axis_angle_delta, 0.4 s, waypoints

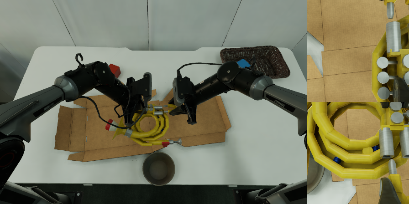R 289 -55 185, -1 63 -78, 100 1 0, 32. L 285 48 185, 0 -49 -87, -100 -1 0, 14. Camera -1 17 750, 49 -1 -87, -2 -100 0

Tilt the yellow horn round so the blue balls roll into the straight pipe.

right position: -0.3 -0.1 -0.3; rotation: -0.21 0.97 -0.08 0.8; gripper: 1.8
left rotation: 0.96 0.27 0.06 0.1; gripper: 0.0
